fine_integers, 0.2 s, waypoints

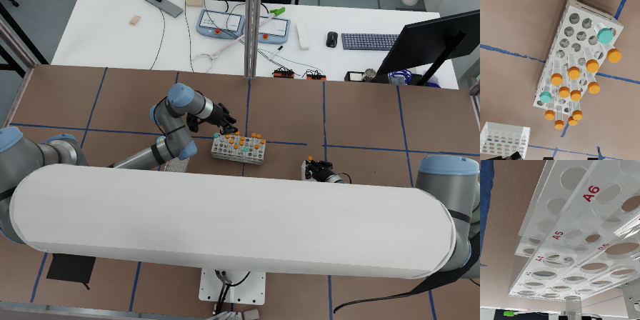R 447 -300 105, 74 39 -55, -46 89 1, 15. L 509 42 281, 15 -56 -82, 97 25 0, 36. Camera -151 -27 1394, 42 3 -91, 7 -100 0
44735,-29984,10457,-4995,21115,2886,1506,50852,4214,28136,16023,20569,-5056,3584

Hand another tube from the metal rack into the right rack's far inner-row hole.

44809,-29980,9958,-4990,21118,2873,0,50710,4291,27846,13649,20588,-5337,3601
